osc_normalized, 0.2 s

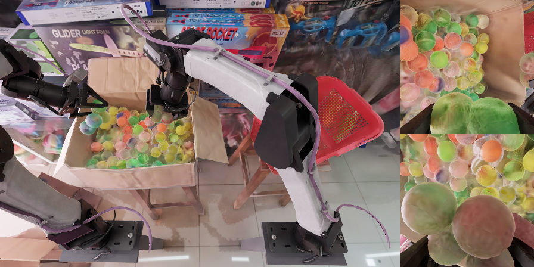R 311 123 968, -6 41 -91, 12 -90 -42, 62. L 328 311 986, 23 -66 -71, -8 -74 66, 58. Camera -25 1 1421, 52 1 -85, 1 -100 -1

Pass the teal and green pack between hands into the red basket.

[0.012, 0.070, -0.123, -0.019, 0.023, -0.008, 0.52, -0.002, 0.006, 0.008, -0.052, 0.026, 0.117, 0.62]
